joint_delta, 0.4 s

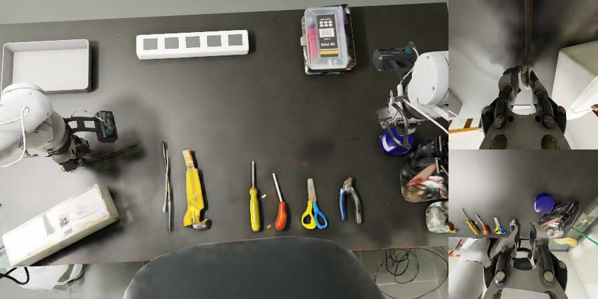R joints 58 -51 -77 -99 50 17 50, 400 -347 165, 0 0 -100, 3 -100 0, 20. L joints -22 -48 57 -84 13 -39 -34, 385 335 34, -14 -4 -99, -96 -24 14, 17. Camera 199 5 969, 20 -1 -98, -6 -100 0

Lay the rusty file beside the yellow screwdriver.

R500500500500500500500501 L464513506479485489479483
